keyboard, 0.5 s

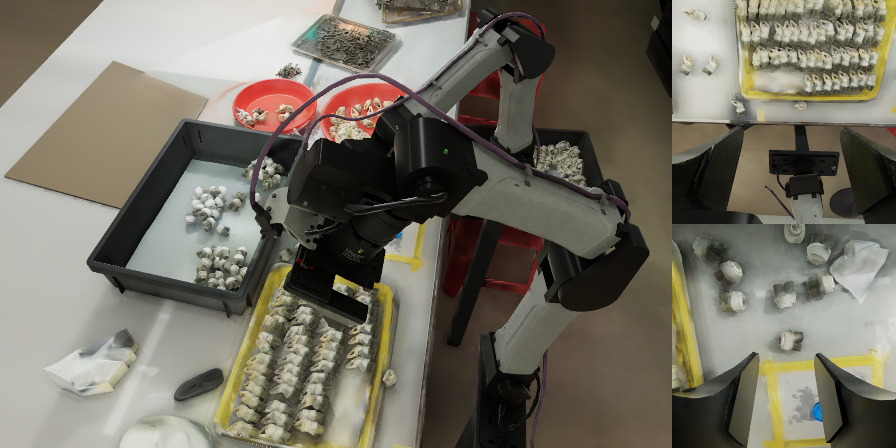R 6 829 705, -56 81 18, 31 0 95, 48. L -1 587 375, -46 88 9, 20 1 98, 87. Camera 908, -1 77 64, 100 1 0

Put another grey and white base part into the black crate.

R> a1 x1
